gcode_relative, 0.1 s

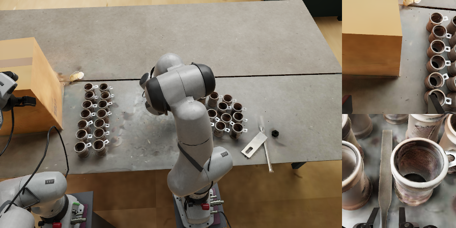R 463 -328 36, -7 -58 -81, -100 9 2, 26. L 346 370 383, 46 1 -89, 3 -100 1, 88. Camera -279 -165 1193, 53 -6 -84, -12 -99 0

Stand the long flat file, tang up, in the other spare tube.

T1 G91 G1 X0.3 Y-0.3 Z-1.8 A0.0 B-0.1 C0.2 S26.5
T2 G91 G1 X0.0 Y0.0 Z0.0 A0.0 B0.0 C0.0 S88.4
